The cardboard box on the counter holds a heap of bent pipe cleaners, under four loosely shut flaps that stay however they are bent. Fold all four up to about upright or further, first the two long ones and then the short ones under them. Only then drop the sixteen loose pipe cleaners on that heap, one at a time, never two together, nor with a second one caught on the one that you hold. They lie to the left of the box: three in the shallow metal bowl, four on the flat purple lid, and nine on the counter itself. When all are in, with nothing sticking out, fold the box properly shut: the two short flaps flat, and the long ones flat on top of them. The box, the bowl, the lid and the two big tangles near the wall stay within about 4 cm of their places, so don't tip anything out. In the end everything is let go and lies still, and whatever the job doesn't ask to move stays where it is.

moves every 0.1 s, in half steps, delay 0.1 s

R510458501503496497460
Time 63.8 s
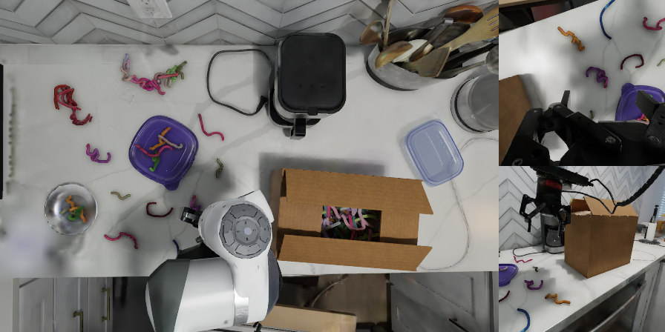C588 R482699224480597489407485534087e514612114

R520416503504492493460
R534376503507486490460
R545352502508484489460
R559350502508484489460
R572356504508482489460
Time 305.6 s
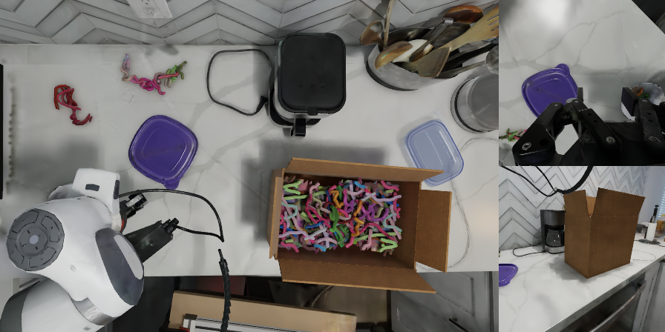C588 R439691231501600499422500438055e506616132

R424536509501480501500
R419538511501478501500
R411542511503476503500
R424534509501482501500
R421536509501480501500
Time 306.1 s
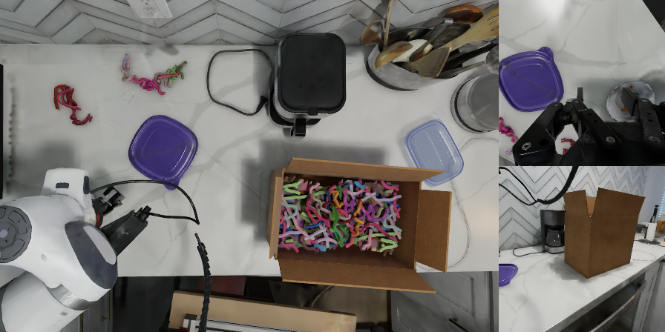C588 R426699231501600499430500428055e501619140

R417536511503480500500
R407540509504478501500
R419534508503482503500
R418536506503480503500
R415536509501478501500
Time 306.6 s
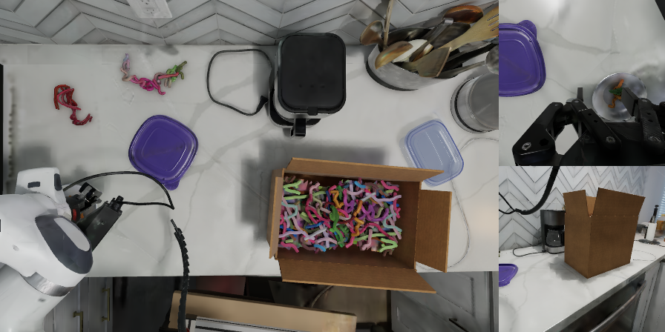C588 R413705232501600499439500421055e496624147

R408538508501478501500
R418534506501480501500
R425534505501486501500
R436528505501492501500
R442524505501494501500
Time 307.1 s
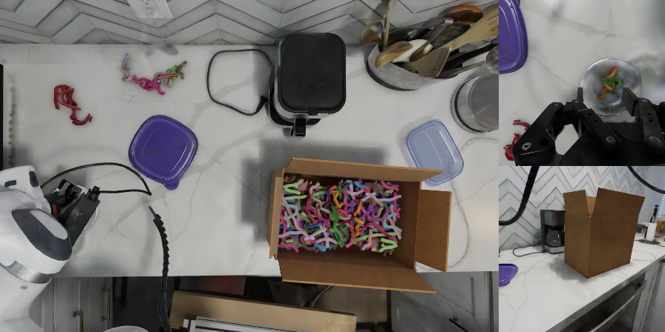C588 R400713232501600499449500414055e490631155

R449518503
R455516500
R460512500
R466510497
R469508497
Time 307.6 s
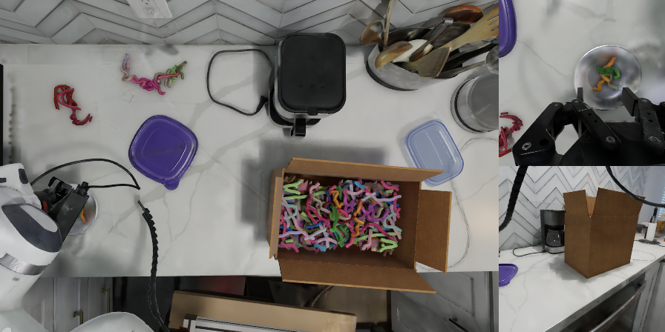C588 R394716233500600499451499413055e486635158

R470508496
R472508495
R476506493
R482504493
R487502493
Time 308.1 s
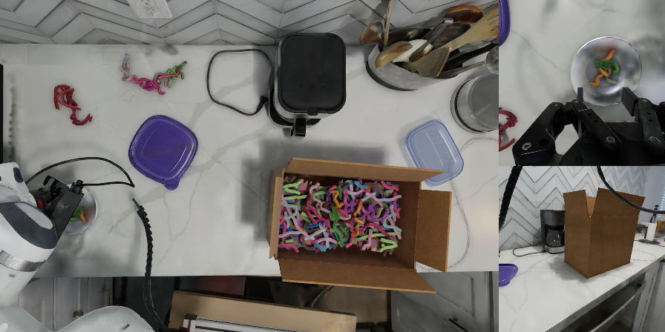C588 R390718234499600499452499412055e484638160

R490500493
R491498492
R493498493
R496498496
hold
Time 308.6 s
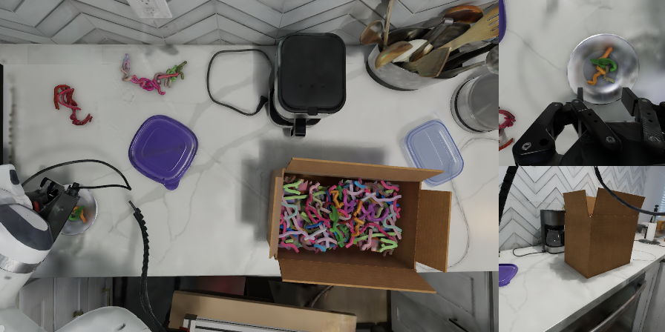C588 R388718233499600499451499413055e483639160

hold
R503502503
hold
hold
hold
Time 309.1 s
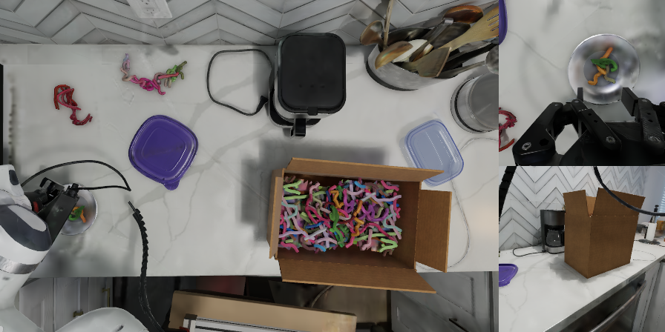C588 R388718233500600500450500413055e482639159

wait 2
R499500499500526500477
R499500499500554500477
R499500499500576500480
R499498496500586503490
R494526494500574503500
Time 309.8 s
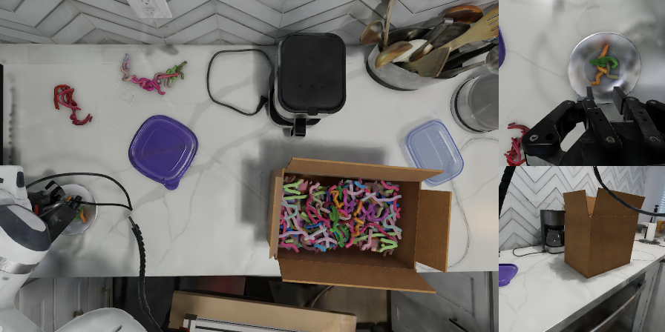C588 R388719234502600500429501429032e481639159

R491550494499560504500
R491568494499546504500
R491574494499534504500
R494568494499524504500
R497554494500516506500
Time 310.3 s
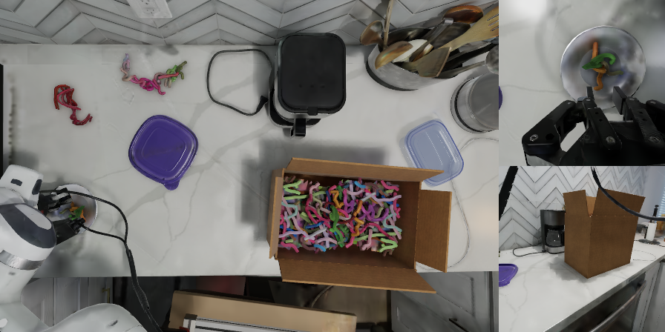C588 R387727234502600500410502456032e479641159

R499542493500512506500
R500532494500508506500
R501526493501508504500
R500524492500506503500
R500524492500506503500
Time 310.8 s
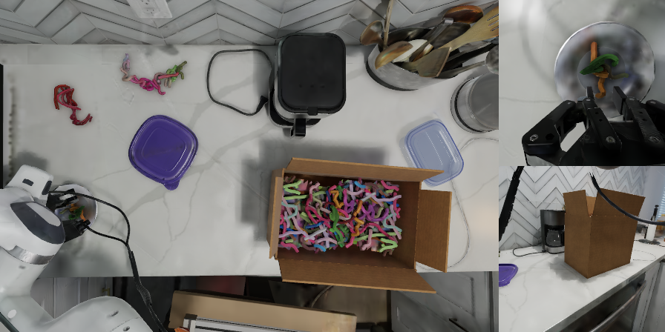C588 R387734234502600500408502461032e478642160

R499526493500506503500
R499524496501506504500
R500520497501504504500
R501514496
R501508496
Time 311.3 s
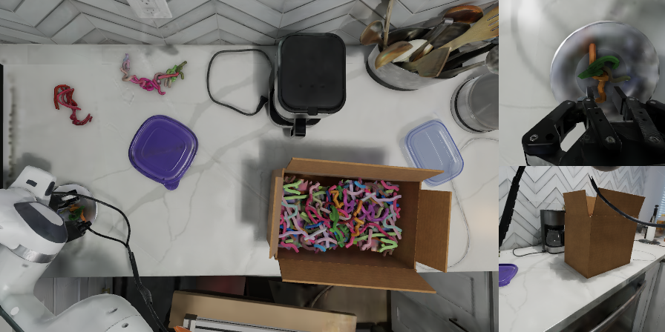C588 R386737234502600500407502463032e478643161

R503506494
R503504494
R503504494
R504504496
R506500494
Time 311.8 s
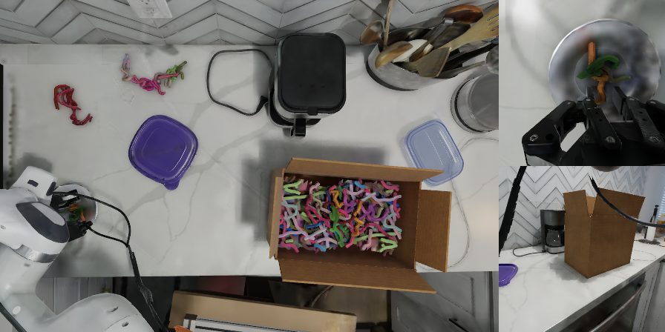C588 R386739234501600500407501464032e478643161

R506496494
R506492494
R504492496
R501496499
hold
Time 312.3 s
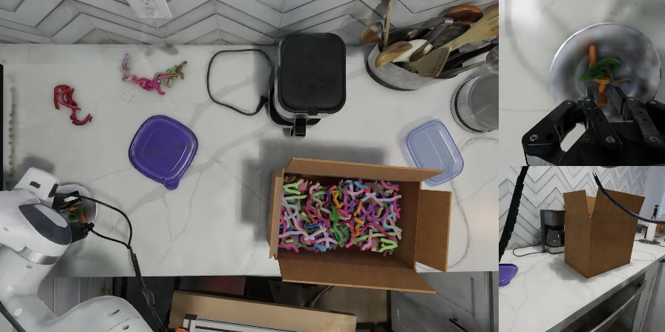C588 R387738233500600501407501464032e478642160

hold
R499504501
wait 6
R499502501499500501468
R497502503499500501468
R497502503499500501471
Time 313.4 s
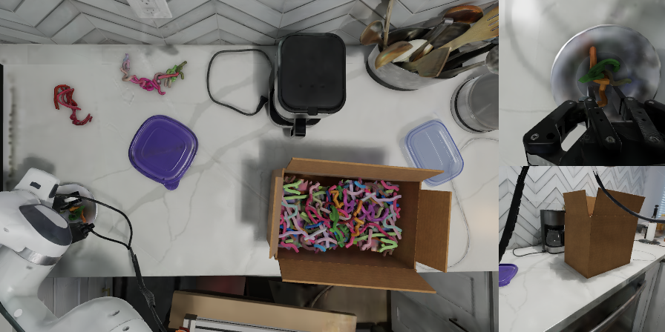C588 R387738233500600500407501464024e479642160

R497502503500500500482
R496500501500500500492
R496500501500500500494
R496500501500500500494
R496500501500500500495
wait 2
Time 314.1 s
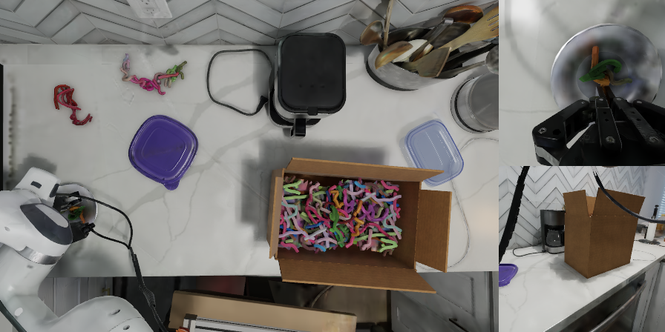C588 R387738233500600500406500465005e479642160

hold
hold
R509496506
R519494515
R527490524
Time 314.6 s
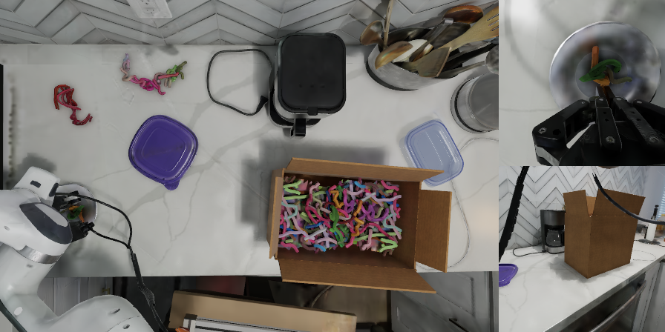C588 R387738233500600500406500465005e479642160

R534488531
R530460524
R521432513
R516408501
R513392493
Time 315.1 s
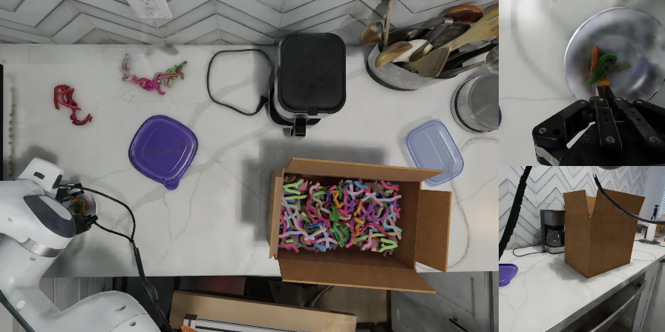C588 R389734239499600501406500467005e480642161

R514388489
R514388489497496497495
R514422489497496497495
R514454489497496497495
R511482489497494497495
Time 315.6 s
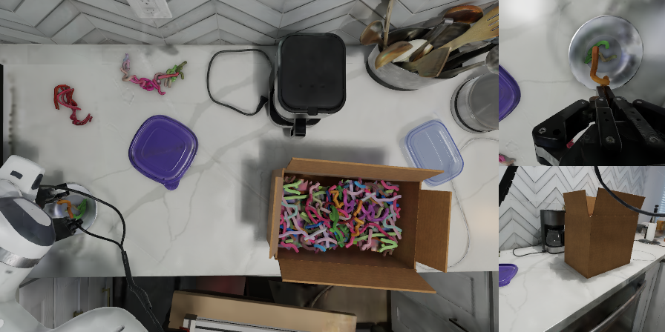C588 R390716239499600502406500467005e481639159

R511494489497494497495
R511494489497496497495
R511494489
R510494490
R508492494
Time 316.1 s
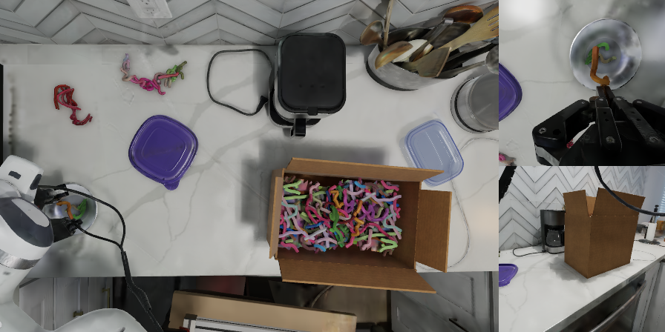C588 R390715238500600500406500466005e481639159

R507492496
R506494497
R504498499
R504502499
R503504500
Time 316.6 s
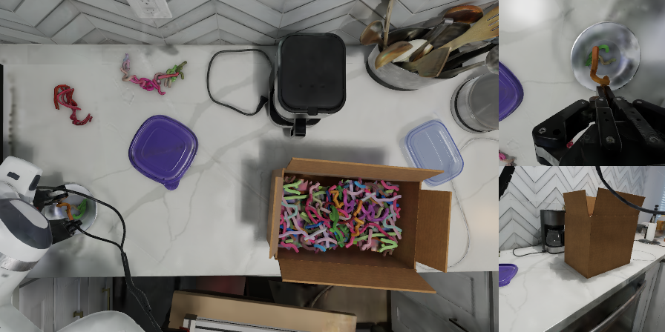C588 R391714237500600500406500465005e481638158

R503504500
R503504500
hold
hold
hold
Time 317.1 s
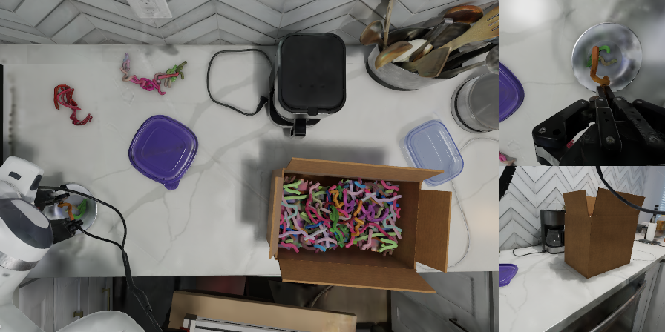C588 R391715237501600500406501465005e482638158

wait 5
R538474501
R579448499
R616426496
R639412490
R647412485
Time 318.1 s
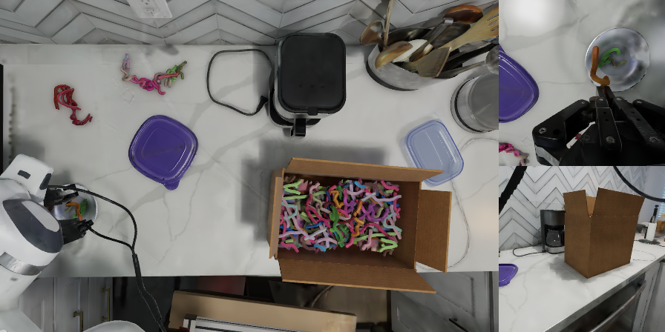C588 R401708238500600500406500465005e487632154

R648416478
R647422473
R645424472
R643424472
R640424475
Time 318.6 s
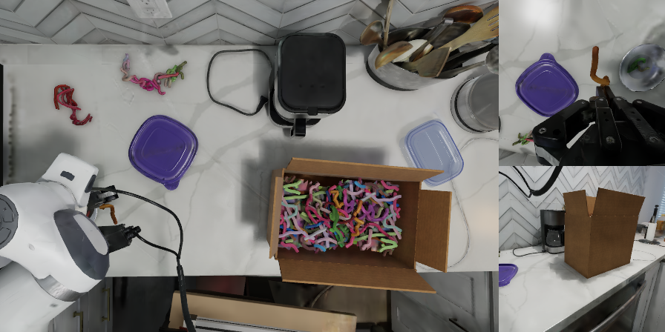C588 R427691238499600501406500466005e500620141

R637422475
R634422478
R631422478
R630422479
R629422481
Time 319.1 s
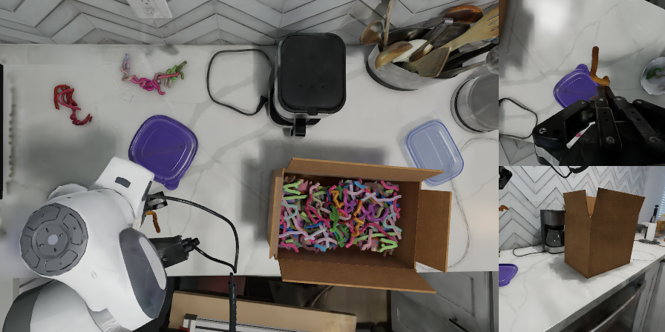C588 R454675236500600501406500466005e509615128

R629424483
R612434486
R596444488
R582450491
R555464495
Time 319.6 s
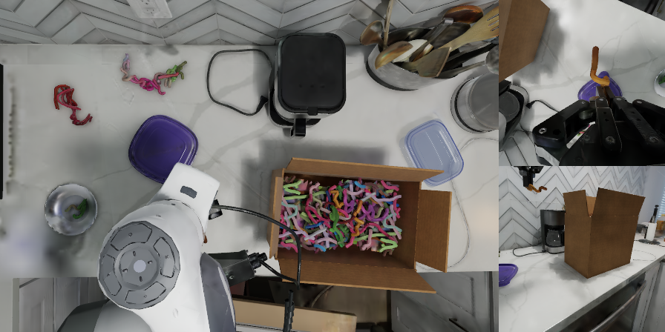C588 R478662233499600502406500466005e514613120

R557464500
R561462501
R574456502
R561462504
R565464502
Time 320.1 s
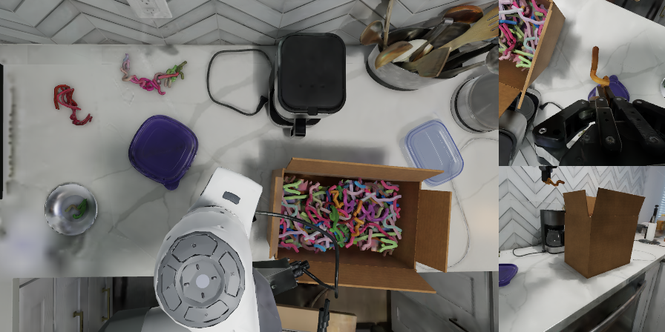C588 R491656232499600501406499466005e516613117

R571468502
R582468502
R567472504
R569480504
R575488504496498496495
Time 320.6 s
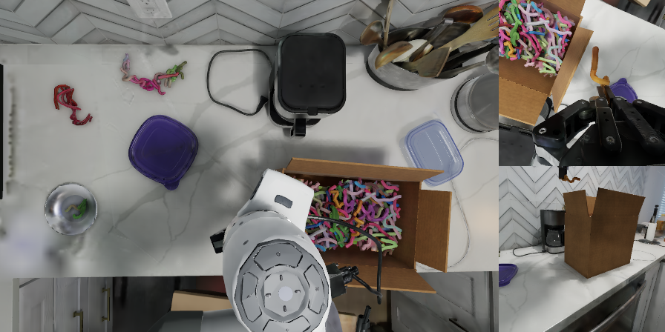C588 R505652231498600502406499466005e518612116

R586494504496498496495
R572496504497498494495
R571506502497498494495
R572518501497498494495
R581530498496498493495
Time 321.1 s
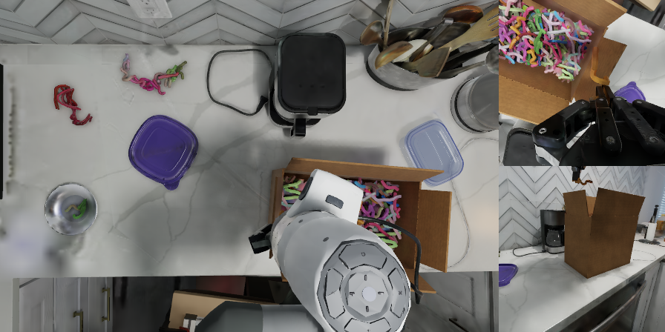C588 R519652231497600501406497466005e519612115

R566528501499498493495
R567536504500498492495
R567544507501498490495
R574554505501498490495
R561544504500498492495
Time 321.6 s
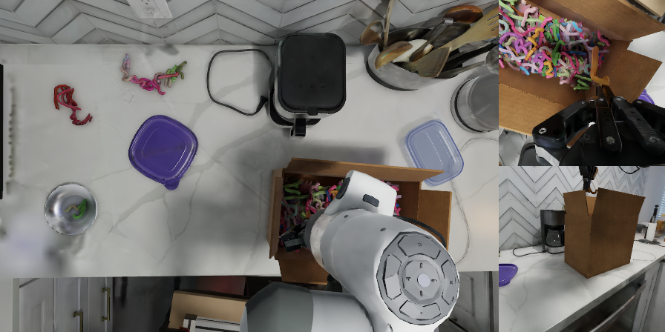C588 R532659230496600500406496466005e521612115

R561550504500496492495
R561554504503496491495
R565558505501498490495
R555550504501498490495
R550544504501498490495
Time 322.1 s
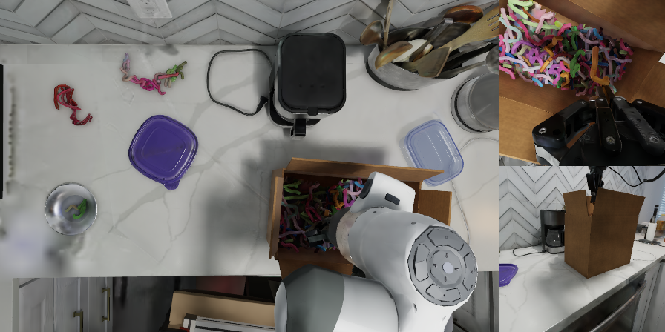C588 R541668230496600500406496466005e522612114

R542536505501496490495
R540532505500496492495
R537526505500496492495
R533520507500498492495
R528516508501498490495
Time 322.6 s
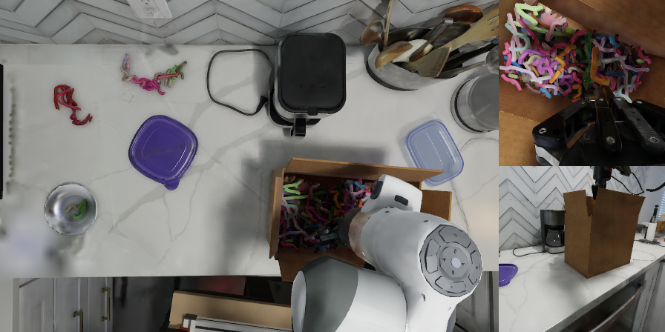C588 R548677229496600500406496466005e522612114

R526514511501498490495
R526512511501498490495
R524512510500496492495
R526512508500496492495
R523508511500496492495
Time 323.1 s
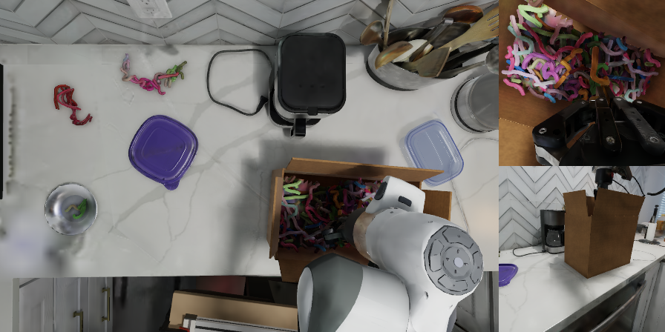C588 R551680229496600500406496466005e523612113

R518504513499498490495
R516500513499498490495
R514498514499498490495
R514498514500498489495
R514498514500498489495
R509498514500498492495
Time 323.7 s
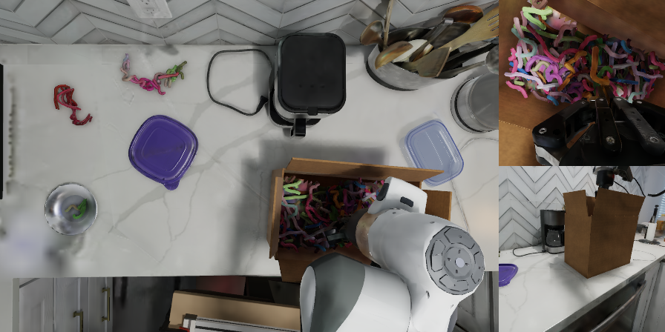C588 R553681228497600500406497465005e523612113

R504498513
R503498508
R504496507
R503494506
R503494503
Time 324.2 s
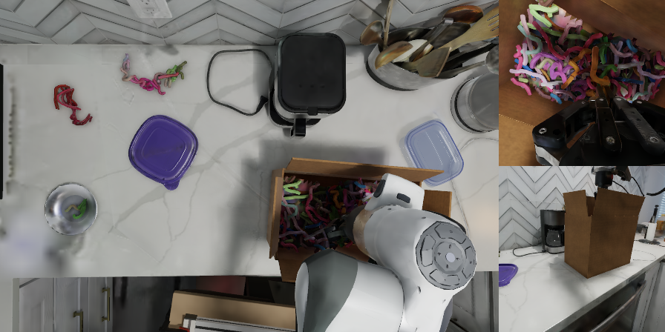C588 R554682230500600500407500464005e522612114

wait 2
R497500497
R497500497
R497500497
R497500497
R497500497
R497500497
R497500497
hold
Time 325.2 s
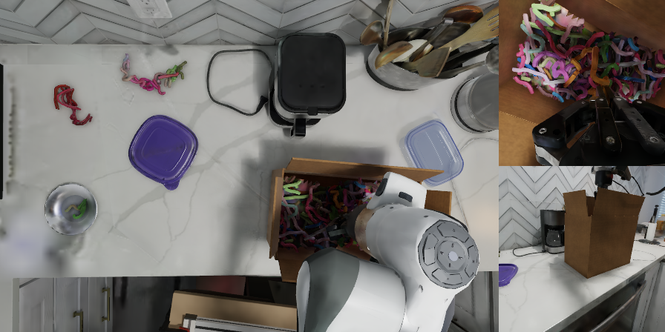C588 R554681230500600500407501464005e522612115

hold
hold
hold
R470460499500500500532
R442420496500500500532
R414388496501510501530
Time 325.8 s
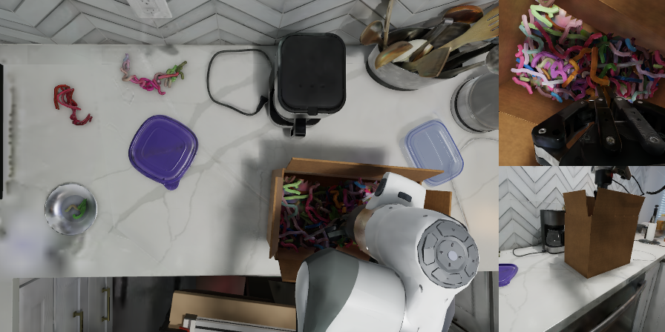C588 R553679230500600499407500464012e522612115

R397374494501518501520
R383382491503526503510
R374396491503532503500
R381428492501532501500
R391454494500528503500
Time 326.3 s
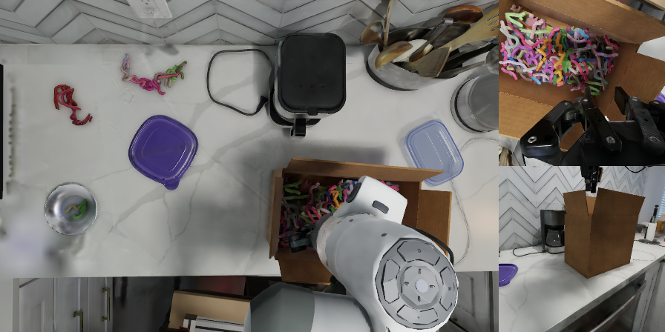C588 R533658229501600500403501477037e519612113

R401472495500526503500
R428484496500520503500
R426492495501520504500
R419498494501520504500
R408502491501522504500
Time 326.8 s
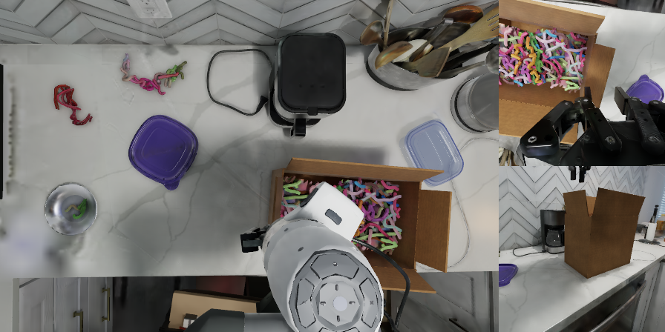C588 R516653228502600500400502491037e517612113

R424502492500518503500
R422508491500518503500
R418514492501520504500
R409520492501522504500
R425522494503518503500
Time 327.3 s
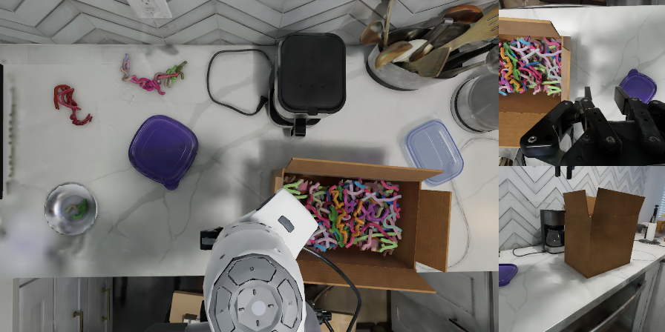C588 R500653227501600499400501503037e516612113

R424530498503518503500
R421536501503520503500
R411540502503522503500
R425536502503518503500
R425538502504520504500
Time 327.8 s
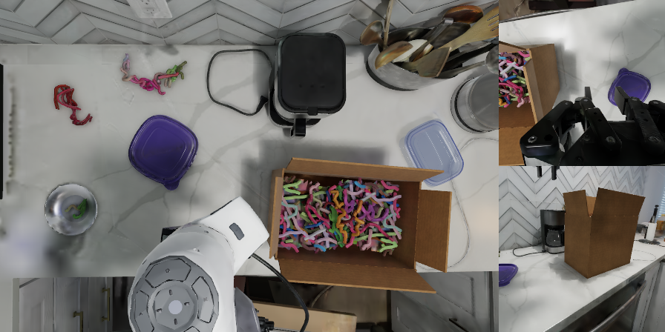C588 R486657226502600498401502515037e514612113

R422540502504522504500
R412544501504524504500
R426538501504518504500
R425540499503518506500
R424542501503520506500
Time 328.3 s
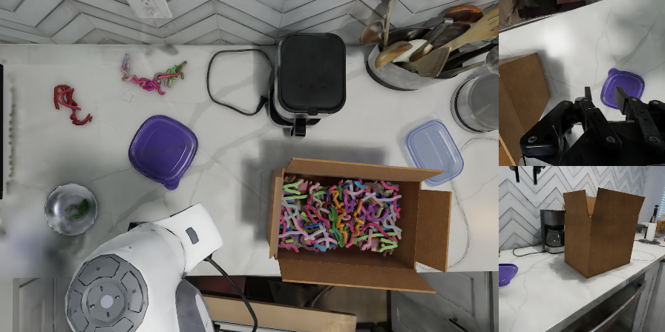C588 R471662225502600499404502527037e512613115

R415548501501522504500
R429542501503518503500
R426546501503520503500
R425546502503522503500
R418550501503522503500
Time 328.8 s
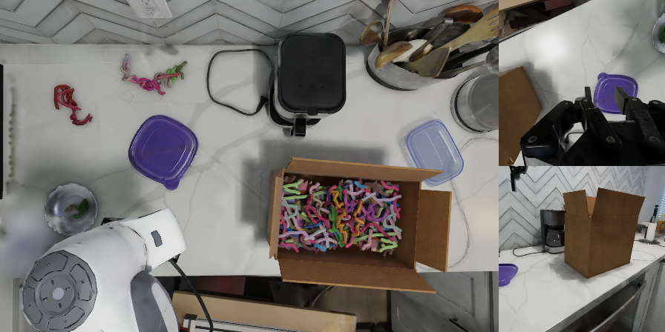C588 R458669225501600499408502538037e510613118

R431544502503518503500
R431546502504518501500
R429548503504520501500
R422554505506522500500
R436546505504518499500
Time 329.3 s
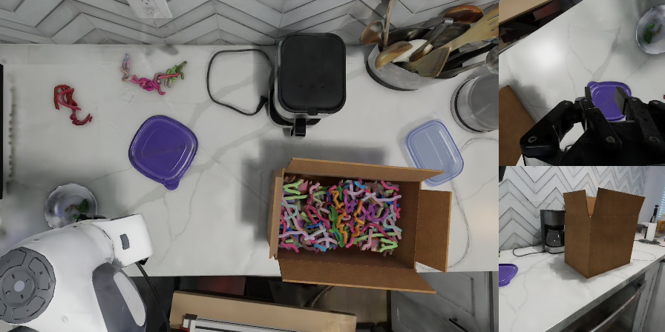C588 R445675224500600498412501548037e508614122

R434548505504518499500
R431550508503520500500
R422552508504522501500
R434542508504518501500
R429544509503518500500
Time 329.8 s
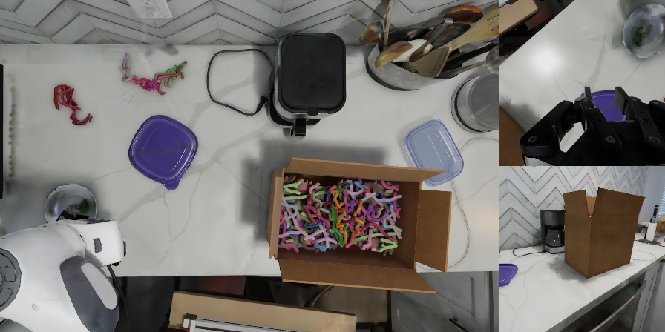C588 R431685223500600498420501560037e505615128

R427546509503520500500
R417552511504522501500
R431546510504518501500
R428548510503518500500
R428550510503518500500
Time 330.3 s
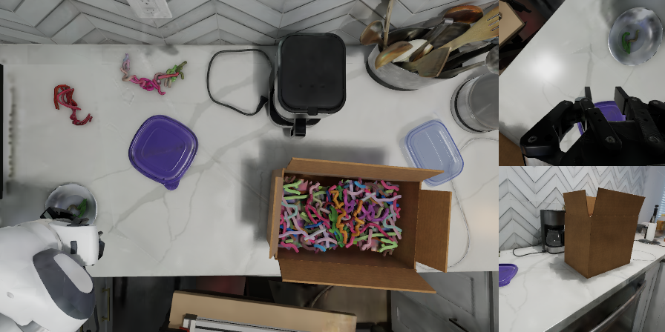C588 R419693223501600498428502569037e502618135

R418556509504520501500
R429550509504516501500
R429554509503518503500
R429558509503520503500
R424564509503522503500
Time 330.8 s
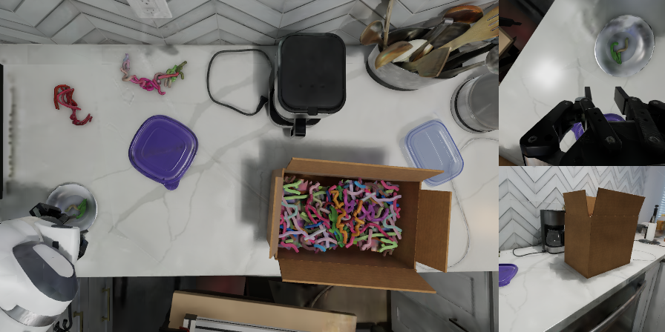C588 R408702223501600499436502577037e497622143

R436556508503516500500
R439564508503514500500
R444570509504514501500
R444578509503516503500
R455568509504512501500
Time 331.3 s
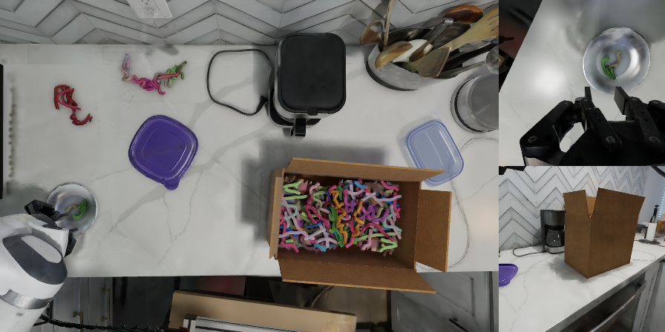C588 R398712223501600498444502583037e492627149

R466564509504508501500
R476556510
R483550509
R487544507
R489538506
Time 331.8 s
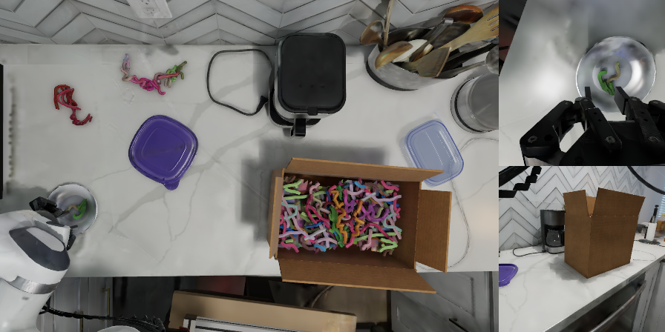C588 R393725223501600498449502586037e488632154

R493532504
R494528503
R494526503
R496528501
R496528501
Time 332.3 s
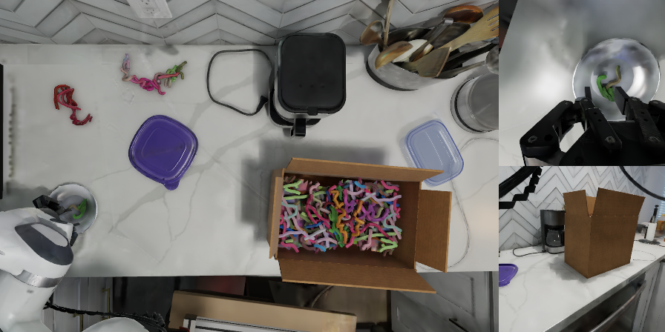C588 R392729224500600498449502586037e487633156

R497524500
R499518499
R499514499
R500510500
R500508500
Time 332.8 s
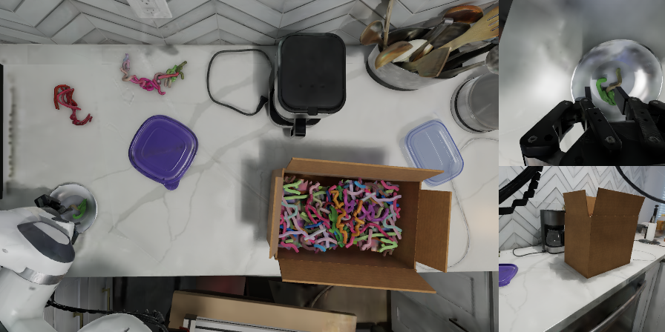C588 R391732224500600497449502586037e486634157

R501508499
R503508497
R504504496
R506498497
R507494499
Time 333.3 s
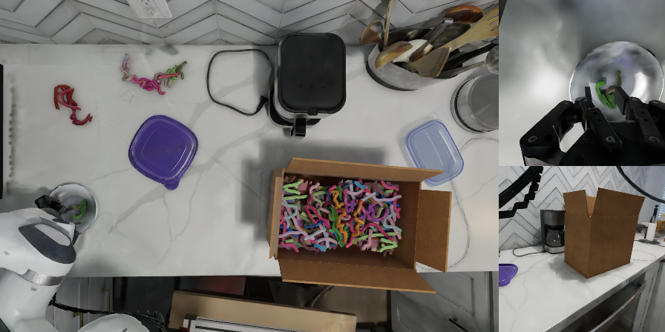C588 R391734224500600499449500586037e486634156

R506492500
R504494499
hold
hold
hold
